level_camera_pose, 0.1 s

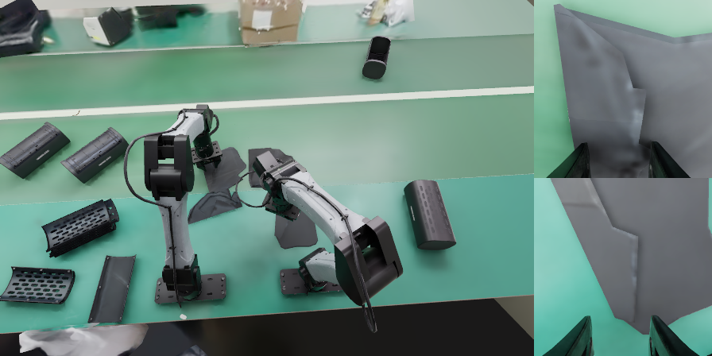R 47 757 344, 7 99 13, 91 -1 -42, 37. L -213 836 559, -1 100 -2, 93 1 37, 38. Camera 854, 0 85 52, 100 0 0
R512689336507599513591499458037 L447709390499600498593501537038

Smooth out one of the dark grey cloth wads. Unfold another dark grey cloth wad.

R512689336507599513591499458038 L447709390500600499593501537037
